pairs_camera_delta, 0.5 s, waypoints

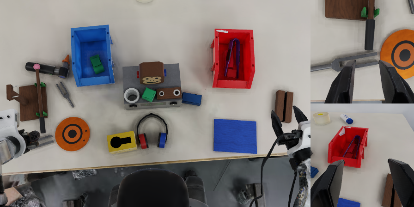R 324 24 760, -18 -85 50, 98 -17 6, 52. L -349 90 855, 9 -12 99, 97 -20 -12, 29. Camera 922, 0 -26 -97

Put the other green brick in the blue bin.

R: position x=+0 y=+0 z=+0 grip=+1 | L: position x=+48 y=-19 z=+2 rotation rx=+12.2 ry=+4.8 rz=+2.0 grip=+1
